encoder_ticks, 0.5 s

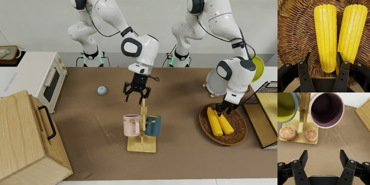R joints 42 17 -5 -102 -44 129 61, 614 -34 170, 58 -28 -77, -4 -95 31, 73. L joints -20 16 28 -116 -10 142 7, 634 506 65, 21 6 -98, 18 -98 -2, 57. Camera 1072 -31 892, -59 3 -81, 2 100 2
2527,2244,1991,886,1542,3512,2742,73,1816,2227,2372,726,1931,3664,2124,57

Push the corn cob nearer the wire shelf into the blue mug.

2495,2229,1984,912,1542,3438,2612,73,1833,2248,2356,720,1892,3692,2159,57
